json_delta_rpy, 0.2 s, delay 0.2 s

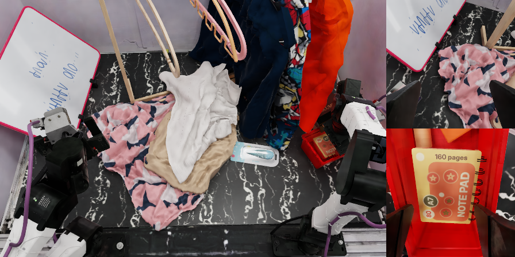R 301 -428 64, 19 -39 -90, -93 -37 -3, 81. L 232 306 251, 92 28 -26, 32 -94 12, 91. Camera -173 8 957, 51 0 -86, -2 -100 -1

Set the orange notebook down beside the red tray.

{"right": {"position": {"x": 0.3, "y": 0.3, "z": -3.7}, "rotation": {"roll": 0.1, "pitch": 0.6, "yaw": 0.0}}}
